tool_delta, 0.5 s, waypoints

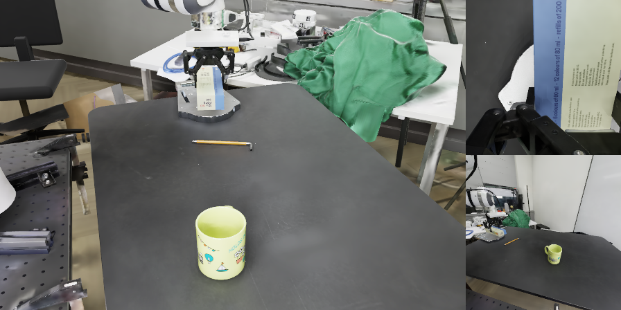R -67 492 1175, -1 100 1, -100 -1 -8, 72. Camera 585, 0 53 85, 100 0 0

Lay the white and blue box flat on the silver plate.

R417519547501502473460
